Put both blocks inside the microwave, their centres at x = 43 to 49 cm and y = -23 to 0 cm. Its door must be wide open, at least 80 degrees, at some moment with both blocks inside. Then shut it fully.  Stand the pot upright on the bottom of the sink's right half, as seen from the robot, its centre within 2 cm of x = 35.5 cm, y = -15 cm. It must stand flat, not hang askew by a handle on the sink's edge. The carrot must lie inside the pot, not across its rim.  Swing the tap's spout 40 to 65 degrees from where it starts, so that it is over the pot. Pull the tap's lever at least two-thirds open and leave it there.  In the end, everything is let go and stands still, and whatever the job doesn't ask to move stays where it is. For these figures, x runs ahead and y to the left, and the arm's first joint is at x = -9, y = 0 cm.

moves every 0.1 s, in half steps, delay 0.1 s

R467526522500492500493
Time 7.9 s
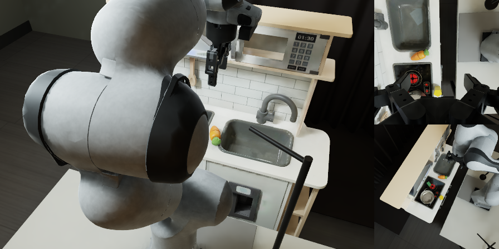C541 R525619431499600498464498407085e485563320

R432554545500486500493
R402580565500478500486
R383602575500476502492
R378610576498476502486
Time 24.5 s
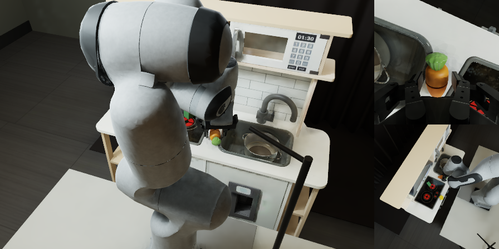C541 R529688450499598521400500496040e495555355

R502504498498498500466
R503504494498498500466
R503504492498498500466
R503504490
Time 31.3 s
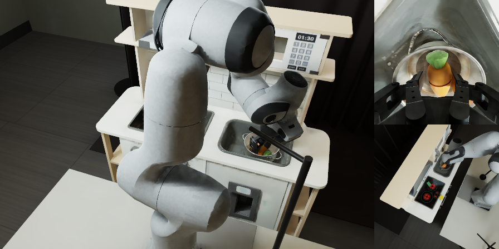C541 R569702446489598518414500449044e516560378

R494494499
R496494500
R496494498
R496494498
R496494498
R496494498
R496496498
R496498496
R495500495
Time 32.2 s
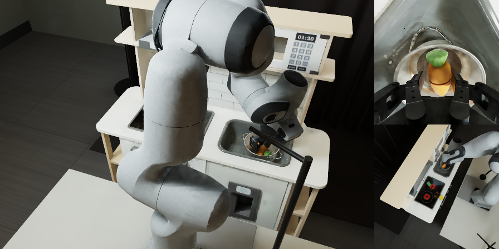C541 R569701447490598518414500449044e515560377

R495464495
R495428493
R497396490502496504500
R500376484505492507500
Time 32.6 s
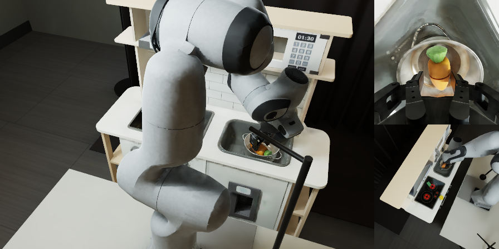C541 R569697448489597519414500449044e514559374

R507376471516480514510
R515384461526470521510
R523396458534460522518
R528404465542458523509
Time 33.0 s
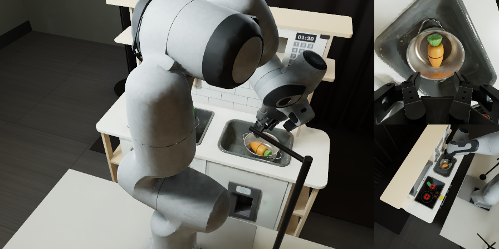C541 R568676444476593530422500438054e508556360

R533418478543462509515
R535430490542466499507
R536446504539476478511
R537456514538486464505
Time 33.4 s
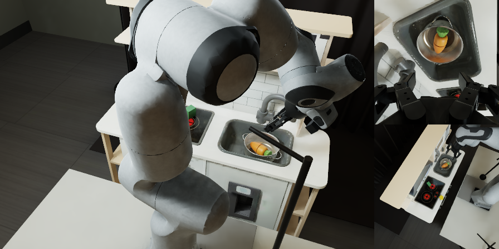C541 R573664441469583546435516426069e506555353

R538466522538496450509
R536474522537504440500
R526482523533506439508
R520486522531508439500
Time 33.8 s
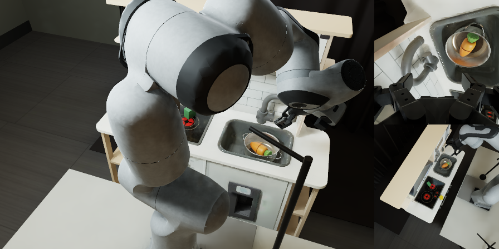C541 R582659446492577563444549433078e503555348

R518490522526506447506
R518494522524506452500
R520510533516504466500
R523524543509502475500
